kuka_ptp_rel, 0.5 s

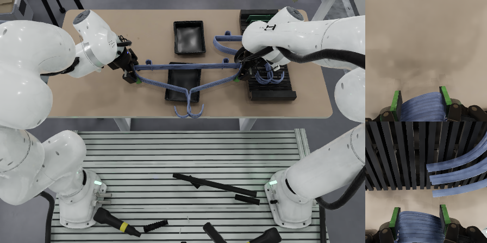R joints 29 -2 -12 -142 35 141 79, 452 -214 30, -1 37 -93, -100 -2 0, 57. L joints 42 -4 -62 -142 -42 141 -77, 441 196 31, 1 -38 -93, 100 2 0, 57. Camera -192 7 945, 42 0 -91, 0 -100 0

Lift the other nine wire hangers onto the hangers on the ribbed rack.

R: PTP_REL {A1 -0.67, A2 -4.41, A3 0.08, A4 0.83, A5 -4.55, A6 -4.16, A7 4.68}
R: GRIP(17.7)
L: PTP_REL {A1 -1.14, A2 -7.52, A3 2.84, A4 1.81, A5 -3.27, A6 -8.36, A7 0.78}
L: GRIP(16.4)
